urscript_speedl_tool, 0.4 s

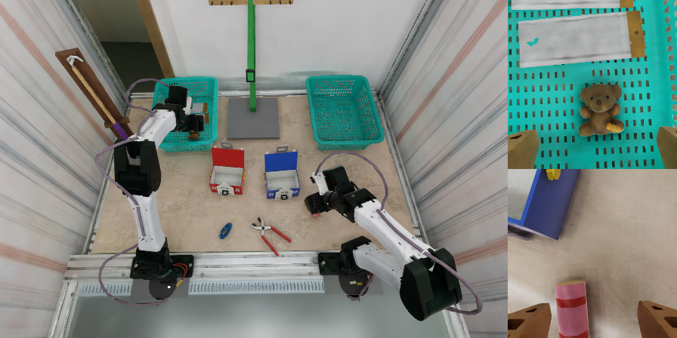R 212 894 383, -21 89 41, 91 3 41, 57. L -267 866 686, -1 87 49, 100 -1 2, 77. Camera 950, -1 87 49, 100 1 0

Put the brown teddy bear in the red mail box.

speedl(in_tool([-0.016, -0.028, -0.003, 0.02, -0.08, -0.09]), a=5) # right
rq_move(101) # right
speedl(in_tool([0.008, 0.001, 0.035, 0.01, -0.10, -0.02]), a=5) # left
rq_move(47) # left
